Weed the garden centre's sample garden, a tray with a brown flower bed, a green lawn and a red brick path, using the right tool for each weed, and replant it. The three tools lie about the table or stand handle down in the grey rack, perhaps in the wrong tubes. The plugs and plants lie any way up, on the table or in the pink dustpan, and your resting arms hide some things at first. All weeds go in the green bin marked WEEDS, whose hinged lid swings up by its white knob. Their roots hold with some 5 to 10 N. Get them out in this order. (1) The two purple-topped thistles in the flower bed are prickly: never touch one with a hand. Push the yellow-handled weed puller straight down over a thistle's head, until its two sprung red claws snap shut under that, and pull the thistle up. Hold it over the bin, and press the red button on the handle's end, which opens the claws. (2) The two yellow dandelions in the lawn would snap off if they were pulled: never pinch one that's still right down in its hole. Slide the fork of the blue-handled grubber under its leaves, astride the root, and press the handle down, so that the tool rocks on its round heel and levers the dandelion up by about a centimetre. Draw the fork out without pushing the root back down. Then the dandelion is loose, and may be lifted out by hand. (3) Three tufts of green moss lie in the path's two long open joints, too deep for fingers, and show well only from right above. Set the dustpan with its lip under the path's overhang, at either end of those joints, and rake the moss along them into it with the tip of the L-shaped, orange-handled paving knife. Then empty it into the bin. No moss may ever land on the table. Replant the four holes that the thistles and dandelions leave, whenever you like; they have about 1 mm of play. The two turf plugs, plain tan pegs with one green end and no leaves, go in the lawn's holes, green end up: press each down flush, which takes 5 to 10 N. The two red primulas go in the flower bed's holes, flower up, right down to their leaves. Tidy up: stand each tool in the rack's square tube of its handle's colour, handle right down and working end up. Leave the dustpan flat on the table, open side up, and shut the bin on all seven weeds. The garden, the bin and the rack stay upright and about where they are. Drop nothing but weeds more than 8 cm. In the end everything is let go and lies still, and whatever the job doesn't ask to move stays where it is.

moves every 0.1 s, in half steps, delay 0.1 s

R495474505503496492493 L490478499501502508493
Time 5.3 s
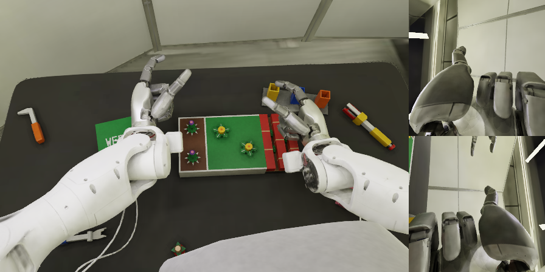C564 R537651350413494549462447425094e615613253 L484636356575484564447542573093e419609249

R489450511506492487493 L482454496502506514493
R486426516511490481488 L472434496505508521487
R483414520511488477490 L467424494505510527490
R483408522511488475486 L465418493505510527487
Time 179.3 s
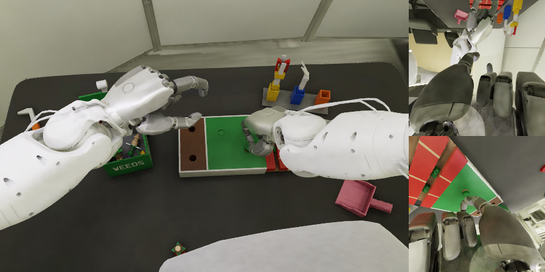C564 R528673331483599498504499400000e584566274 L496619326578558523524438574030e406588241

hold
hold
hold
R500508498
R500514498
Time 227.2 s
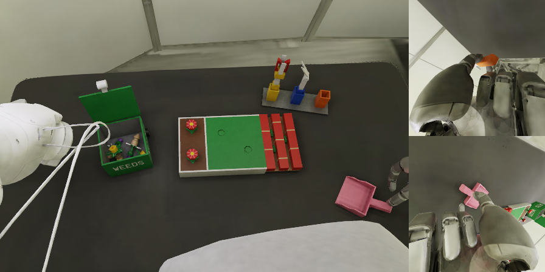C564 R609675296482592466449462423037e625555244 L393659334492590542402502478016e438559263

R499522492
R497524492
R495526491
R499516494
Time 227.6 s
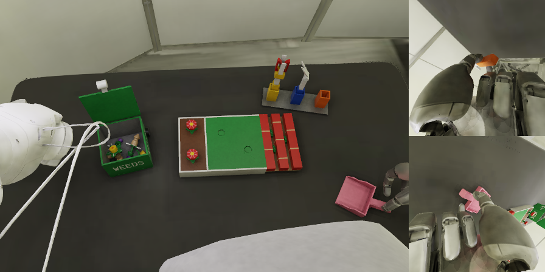C564 R608680295482592466449462423037e625558246 L393659334492590542402502478016e438559263

R499516494
R497522494
R497518494
R501508496500498500461
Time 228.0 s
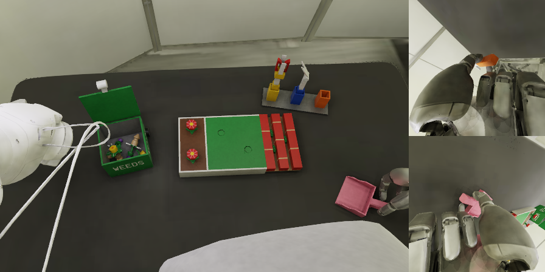C564 R608683293482592466449462423027e625560247 L393659334492590542402502478016e438559263

R500502500500498500461
R500500500500500500485
R500500498500500498485
R500500500500500498485
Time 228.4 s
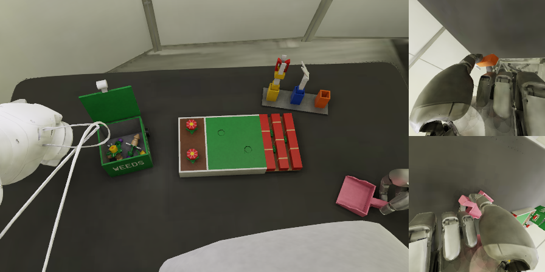C564 R608683293483592466449462423018e625560247 L393659334492590542402502478016e438559263

R500484500
R500466500
R500452500
R502448500
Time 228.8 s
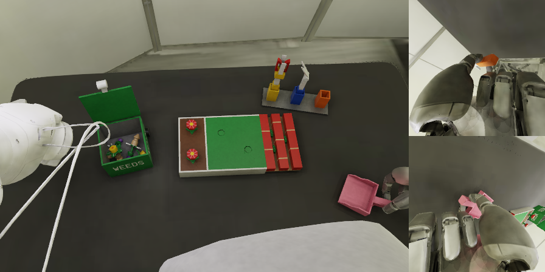C564 R608677293483592466449462423018e625557245 L393659334492590542402502478016e438559263

R502456502
R500464502
R500482500
R500496500
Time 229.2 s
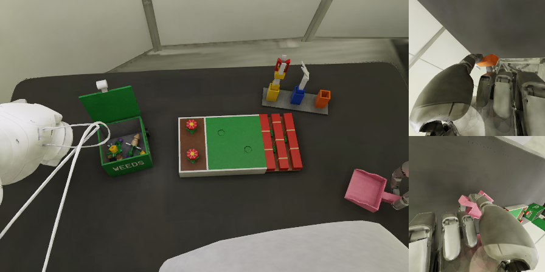C564 R608670293483593466449462423018e625552241 L393659334492590542402502478016e438559263

hold
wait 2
R496500501e498498502
R483496504500502502490e489492511
R467492508499506504490e475484521
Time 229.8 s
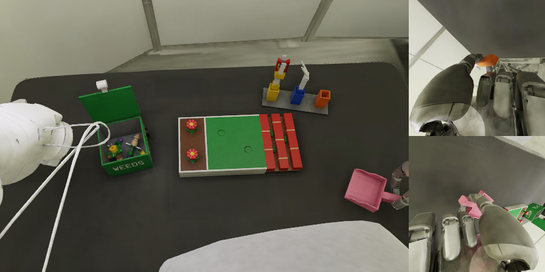C564 R607669293482592466448462423018e623550242 L393659334492590542402502478016e438559263

R453492508498510502490e462480531
R441494504496512501490e450476540
R434498499494514501490e440476545
R428502493492514499490e431478547
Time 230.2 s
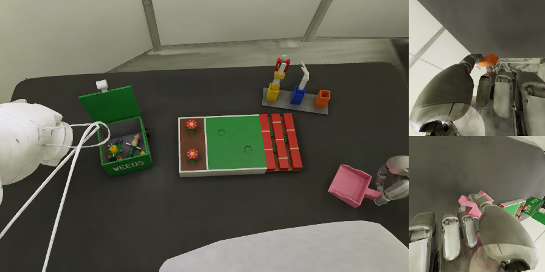C564 R594668294477591465442458430018e613546250 L393659334492590542402502478016e438559263

R425508484490516497490e425482547
R429512475491516495490e422488544
R436516465489516492490e420492538
R444520462489516492490e425498535
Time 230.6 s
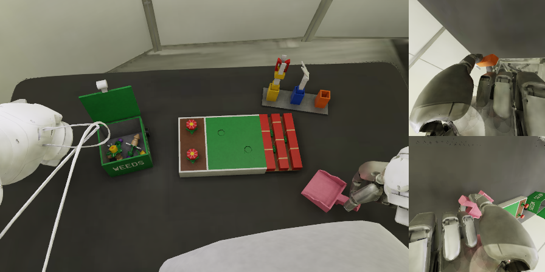C564 R578671288475589461432455442018e598543258 L393659334492590542402502478016e438559263

R455520460489512491490e432502527
R464516463491510491490e441502520
R476512471493508493490e456502514
R486508482497504496490e475502507
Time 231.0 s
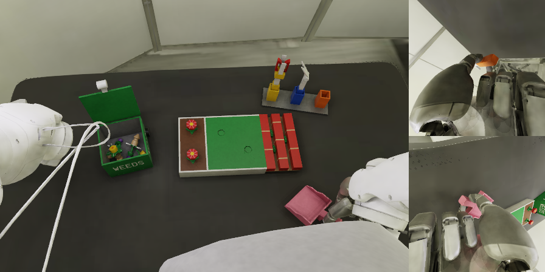C564 R570674280476587457425456451018e586543263 L393659334492590542402502478016e438559263

R495504493e492502503
hold
hold
hold
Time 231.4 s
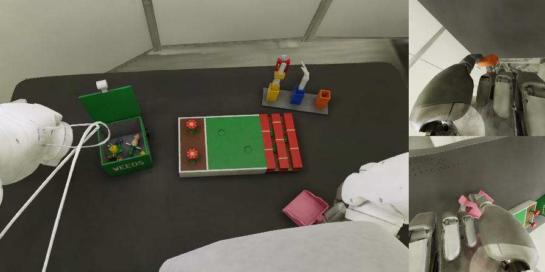C564 R570674280477587457424456452018e583544264 L393659334492590542402502478016e438559263

hold
R493502509504506501490e500504502
R472508531512524500490e497514510
R454514546518542498490e494526517
R448516546519554496490e491534521
R451514534515558494490e491536521
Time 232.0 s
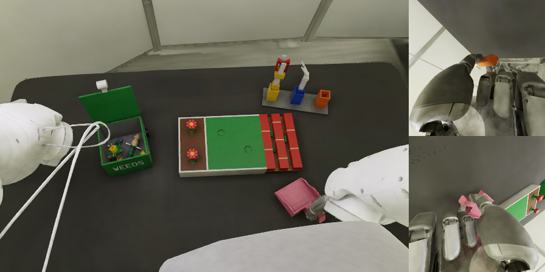C564 R561677288468592476412462471017e582548267 L393659334492590542402502478016e438559263

R464512515509550495490e492530517
R479508503503532496490e495520509
R492502501500512498490e497508504
hold
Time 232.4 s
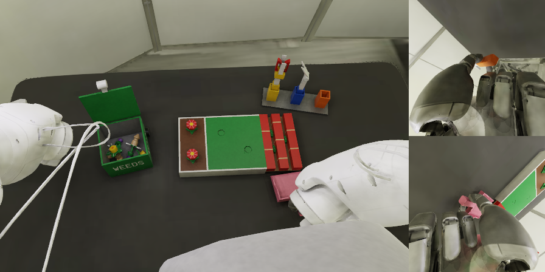C564 R555679289466593488406466493017e581553270 L393659334492590542402502478016e438559263

hold
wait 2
R500512498500500498490
R503524496501500494490
R503520494e461506507
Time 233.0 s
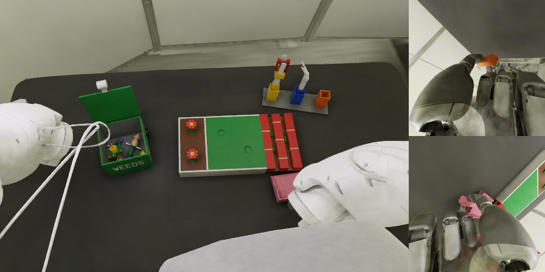C564 R556681289468594489406468493017e579554270 L393659334492590542402502478016e438559263

R499510506501498496490e457496502
R498506518
R497504520
R497502522
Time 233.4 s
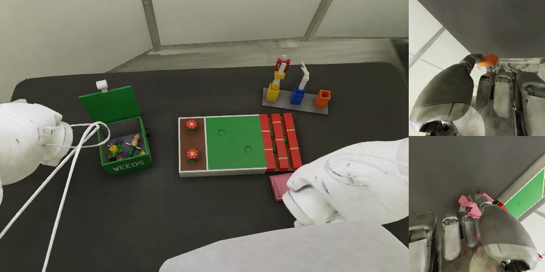C564 R555683292470595489405469493017e573555271 L393659334492590542402502478016e438559263

R495502522e478500501
R496504518e476500501
R499502510500500500514
R500500502500500500514
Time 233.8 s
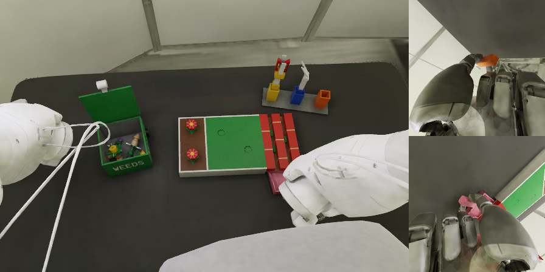C564 R555683296470595489405469492017e570556271 L393659334492590542402502478016e438559263

R500500500500500500512
hold
hold
hold
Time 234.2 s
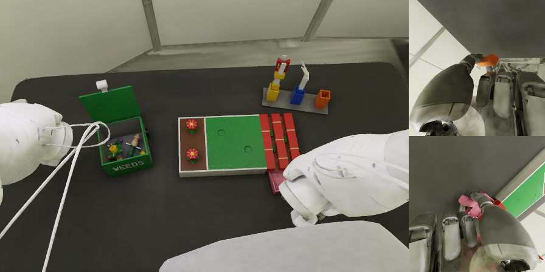C564 R555683296470595489405469492026e571554271 L393659334492590542402502478016e438559263

hold
R506482501
R512462504
R521446507
R528438506
R531430506
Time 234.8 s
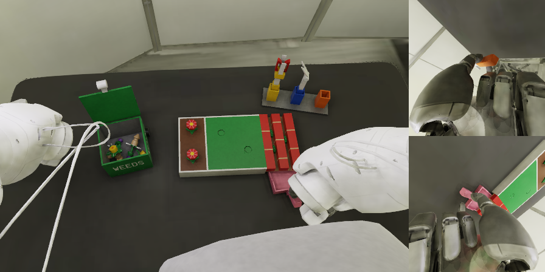C564 R560670297470595489405469493026e573545265 L393659334492590542402502478016e438559263

R534424504
R528440506e497448461
R520458505e486464470
R508480501
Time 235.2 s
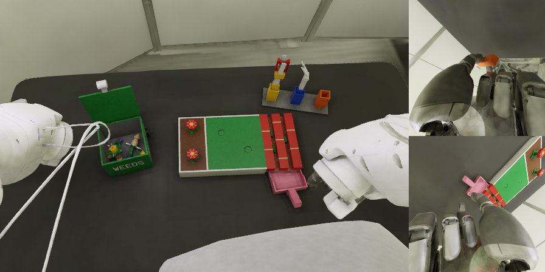C564 R565660297470595489405469493026e574536260 L393659334492590542402502478016e438559263

R502496500
hold
hold
R493498505499500504500e510502501
R480492526502498516500e534504502
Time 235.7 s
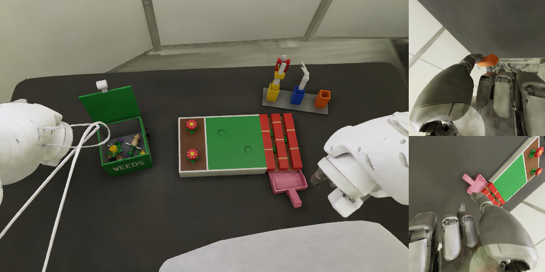C564 R564659299467594489406466492026e578536258 L393659334492590542402502478016e438559263

R469482550504496531500e562510502
R469468571507494541500e589520498
R481454584512494546500e606528492
R504442591516498548500e615538483
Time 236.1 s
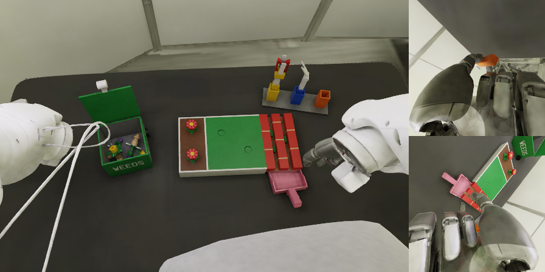C564 R558652312444582492419443486026e592540257 L393659334492590542402502478016e438559263

R534436591518500547500e617548473
R564438581519502541500e609554466
R582448565518504533500e596554460
R589460548517506524500e578550460
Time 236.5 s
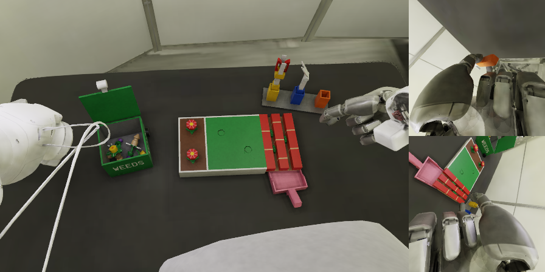C564 R570640330422562503439424477026e614549251 L393659334492590542402502478016e438559263

R577472530512506518500e557540465
R549486514507504511500e531524480
R520496505e511508493
hold
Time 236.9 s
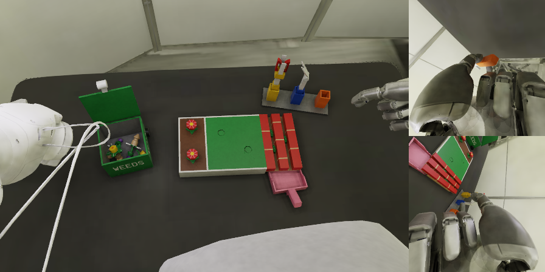C564 R581636335416554509445420474026e623555246 L393659334492590542402502478016e438559263

hold
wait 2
L508498501501498492490e491494495
L531486506508492471490e467480475
L564462518517490448490e440466452
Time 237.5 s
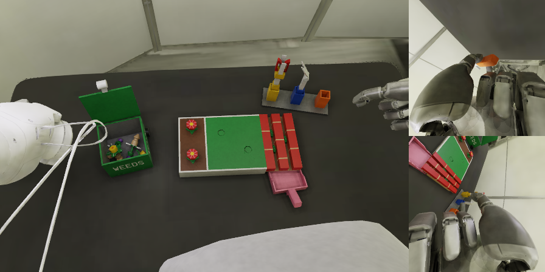C564 R581636335417554509445420474026e623555246 L397658335500590544404512476016e433557259

L596426537525492431490e420462431
L617380550532498422490e410468414
L620334554538506422490e413478406
L605312544539512431490e425492410
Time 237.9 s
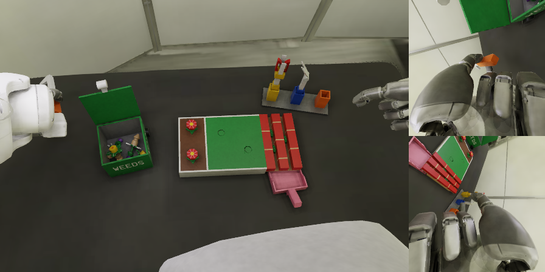C564 R581636335417554509445420474026e623555246 L421634344545564562426566485016e418551245

L578328524535514448490e443502426
L541386509522510471490e466506453
L514456502509504489490e488504482
L502494500
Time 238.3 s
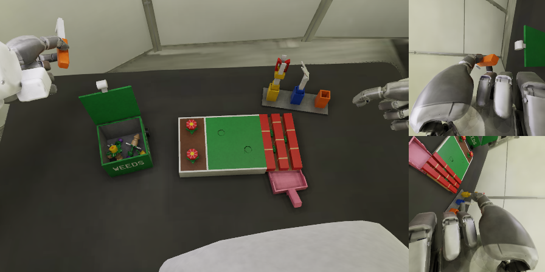C564 R581636335417554509445420474026e623555246 L432610348563539567445583503016e409551234

hold
hold
hold
L506502503e501500504
L525508509498502500490e508502515
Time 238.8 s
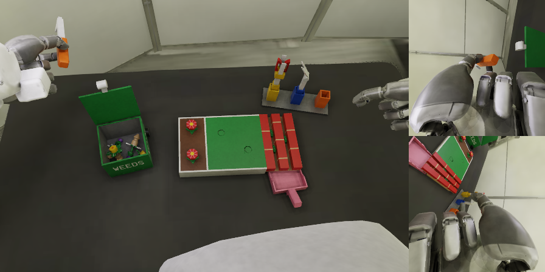C564 R581636335417554509445420474026e623555246 L434610349563539567445584503016e410552236

L552520519498506498490e516508532
L579536525497508496490e522516547
L606550526495510493490e531524558
L630562523493512491490e538536565
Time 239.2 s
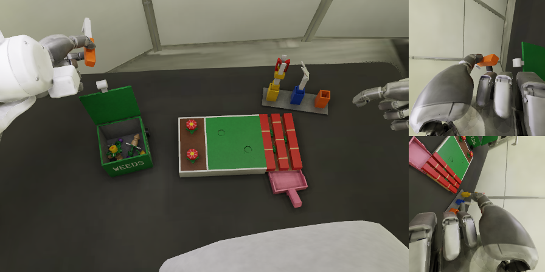C564 R581636335417554509445420474026e623555246 L449616353568538563448585504016e415555243

L651576514492514487490e543550570
L667588502488514480490e547562571
L677596487485512476490e552576567
L681594471483510474490e555588560
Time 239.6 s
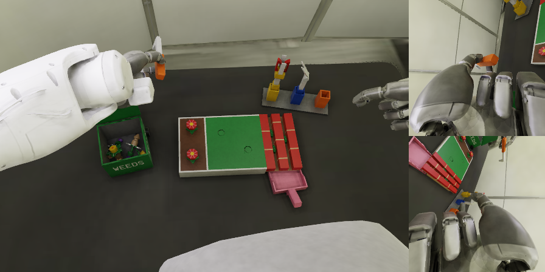C564 R581636335417554509445420474026e623555246 L485634354579532553461592501016e424568257

L679590459480506469490e556596548
L670584448476504467490e556600536
L655574442476502469490e553598523
L635562441476498471490e549592512
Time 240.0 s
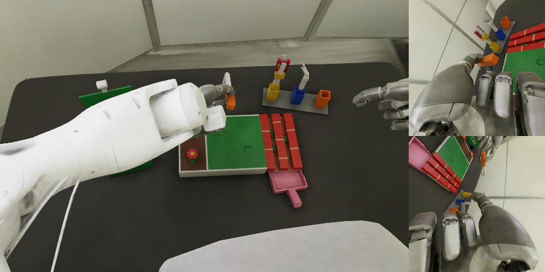C564 R581636335417554509445420474026e623555246 L522652344587520546484598487016e435588266

L612548444477496473490e544580504
L587536453479496477490e537566497
L561526466484496484490e527550495
L535516480491498491490e515528496
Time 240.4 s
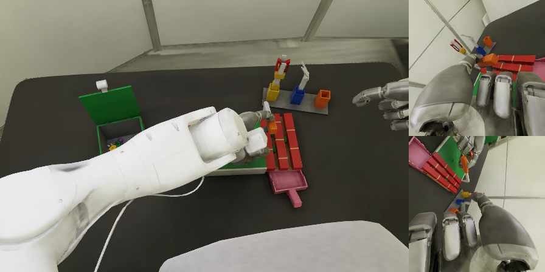C564 R581636335417554509445420474026e623555246 L541659334588512546501596472016e443601267

L511506491e506510499
hold
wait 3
L500504498
L502506498498500500490
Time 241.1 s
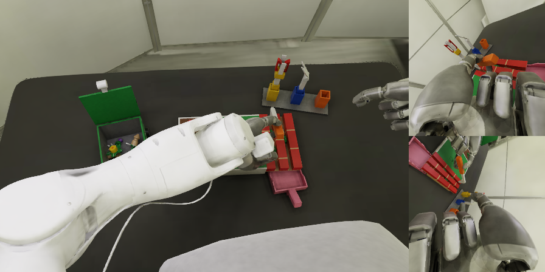C564 R581636335417554509445420474026e623555246 L543661333588512546503595470016e444604266

L502508498
L503508496498500500490
L500504498
L500504500
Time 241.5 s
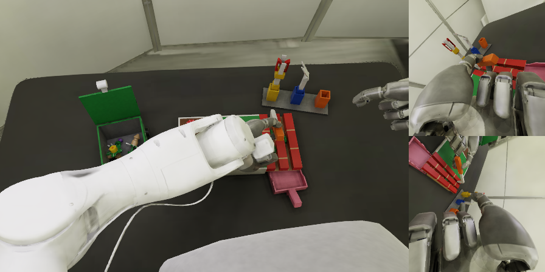C564 R581636335417554509445420474026e623555246 L543662332588512546503595469016e445605266

L500508500
L500508500
L500508500
L502506498
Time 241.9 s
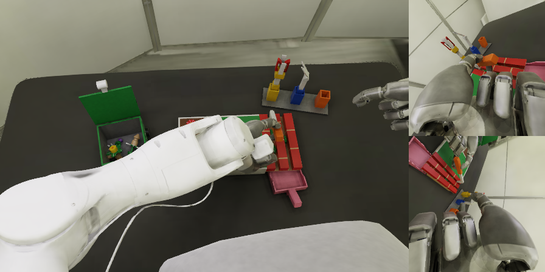C564 R581636335417554509445420474026e623555246 L543663333588512546503595469016e445605266

L502506498e503492504
L500506500e505492505
L500506502
L500508502
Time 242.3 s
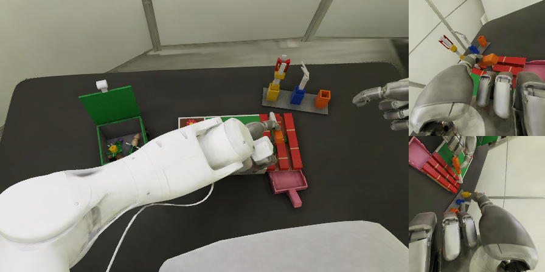C564 R581636335417554509445420474026e623555246 L543665332588512546503595469016e446605266

L500504500
hold
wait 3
L501504490500502500490
L503510480
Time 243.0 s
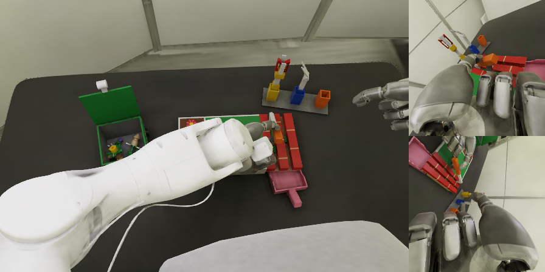C564 R581636335417554509445420474026e623555246 L543665331588512545503595469016e445605266

L501508476
L499502474
L499500476
L499500476
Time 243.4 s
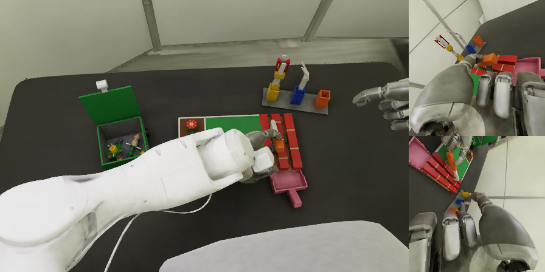C564 R581636335417554509445420474026e623555246 L543666326589512545503595469016e443606265

L499500474
L501500476
L501502476
L499502474
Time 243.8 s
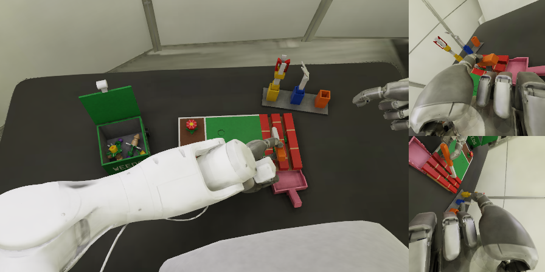C564 R581636335417554509445420474026e623555246 L544666320588512545503595469016e441607264

L499500476e492494499
L499500476e494492501
L501498476
L501500478
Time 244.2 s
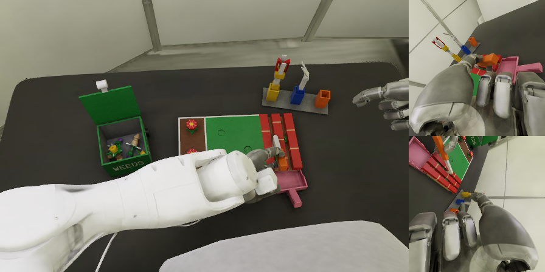C564 R581636335417554509445420474026e623555246 L544666315589512545503595469016e439607263

L499502476
L499502474
L499500476
L501500476
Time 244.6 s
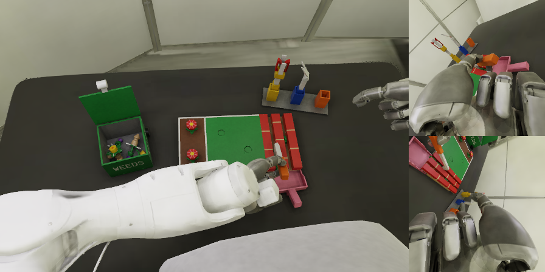C564 R581636335417554509445420474026e623555246 L544666308589512545503595469016e437608262

L501502474e496492501
L499502476e496488503
L499498478
L501498474
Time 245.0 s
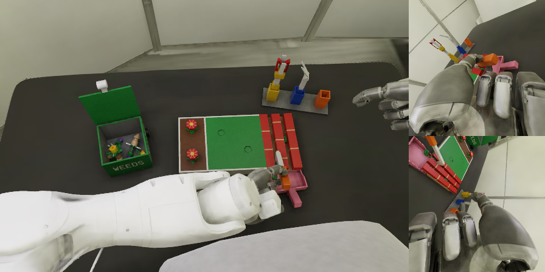C564 R581636335417554509445420474026e623555246 L544666304589512545503595469016e436608261

L501502476
L499502476
L499500474
L501500480e499490504
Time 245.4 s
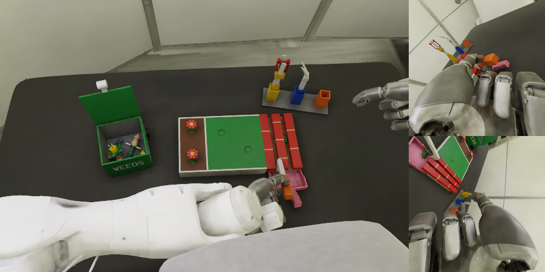C564 R581636335417554509445420474026e623555246 L545666298589512545503595469016e434608261

L499474494e497472510
L499444506
L498444516
L497454520
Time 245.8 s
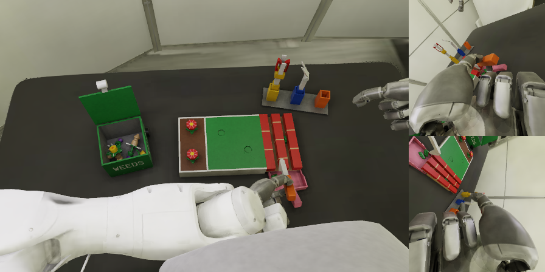C564 R581636335417554509445420474026e623555246 L545658298588512545503595469016e433604262

L498476512
L499494504e501482506
Le503486506
hold
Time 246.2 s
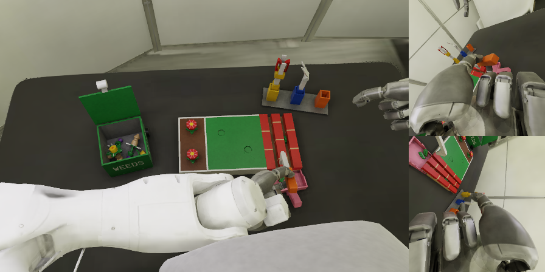C564 R581636335417554509445420474026e623555246 L544655300588512545503595469016e433601263

hold
hold
L503500508e504500503
L510504532e515504506
L521508557e529510510
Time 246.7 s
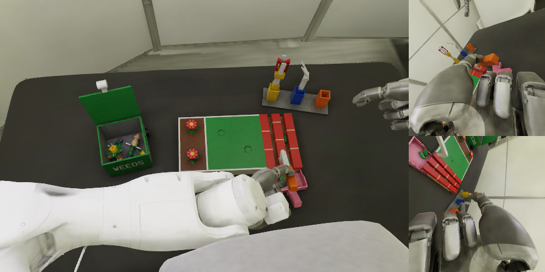C564 R581636335417554509445420474026e623555246 L545655303588512545503595469016e435601264

L525512574502502498490e541516513
L526514580e547518512
L522518578e549518510
L518518565498500502490e545518508
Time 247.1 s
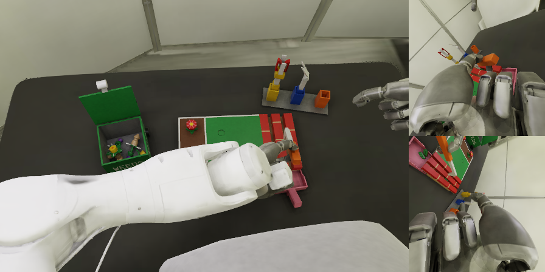C564 R581636335417554509445420474026e623555246 L550659322589511545503595470016e444604266

L512514548e536514505
L507510525498500502490e522508503
L505504507e510504501
hold
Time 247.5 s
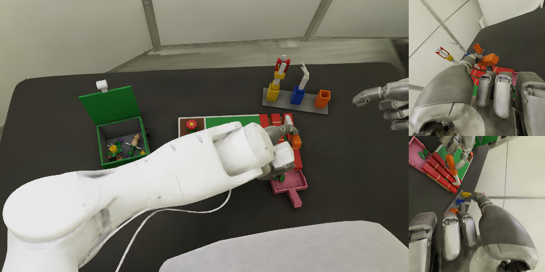C564 R581636335417554509445420474026e623555246 L552660327588512545502595469016e449606267

hold
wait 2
L498504500
L498508502498500500490
L500508502
